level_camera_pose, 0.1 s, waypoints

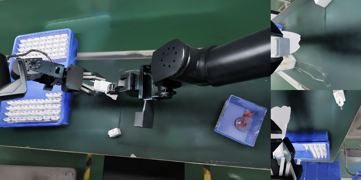R -186 533 167, -87 49 6, -49 -87 2, 9. L -232 539 187, 67 75 -3, 5 0 100, 36. Camera 715, -19 94 29, 98 19 0
R453633292413549506451413502009 L442635297567575497505500600036

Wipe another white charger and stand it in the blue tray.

R453634293414550504450413503000 L442635297567574497505499600000
